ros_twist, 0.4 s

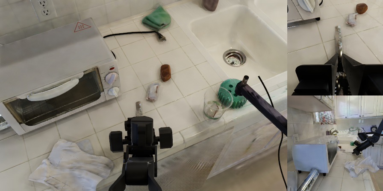R 383 -124 15, 74 -19 -65, -24 -97 1, 8. Camera -8 -22 808, 54 -16 -82, -32 -95 -2

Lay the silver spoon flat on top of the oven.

twist: {linear: {x: -0.033, y: 0.010, z: 0.017}, angular: {x: 0.00, y: 0.00, z: -0.02}}
gripper: {position: 0.001}
